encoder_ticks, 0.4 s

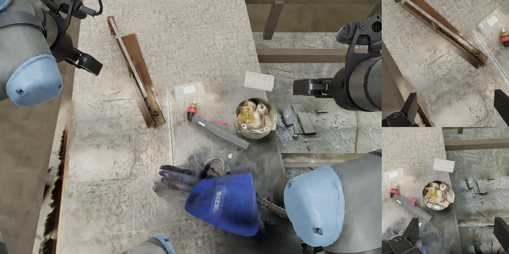R joints -73 -54 -111 -76 81 16, 380 -276 427, 50 -1 -86, -3 -100 -1, 88. L joints -63 -78 -102 -75 77 50, 501 247 349, 31 -10 -95, -43 -90 -5, 88. Camera 54 -9 944, 43 -1 -90, 0 -100 1
1218,1430,785,1186,2972,2228,88,1330,1157,885,1190,2923,2620,88

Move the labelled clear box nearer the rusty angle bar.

1218,1430,785,1186,2972,2228,88,1093,856,978,1305,3015,2741,88
